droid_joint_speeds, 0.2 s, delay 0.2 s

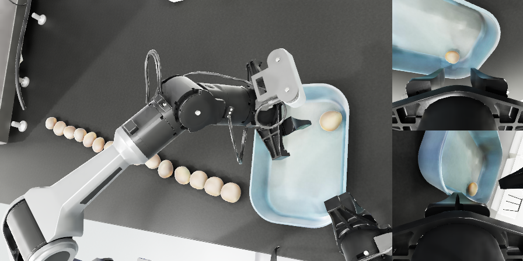R joints 64 78 -11 54 -32 62, 204 -107 70, 70 40 -59, 50 32 81, 0. L joints -39 114 -87 -16 46 41, 345 -31 100, 19 -40 -90, 94 34 5, 46. Camera 172 -218 693, 19 53 -83, 12 -85 -52

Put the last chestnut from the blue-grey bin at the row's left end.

[0.00, 0.00, 0.00, 0.00, 0.00, 0.00, 1.00, -0.04, 0.05, -0.06, -0.01, -0.02, 0.07, 0.48]
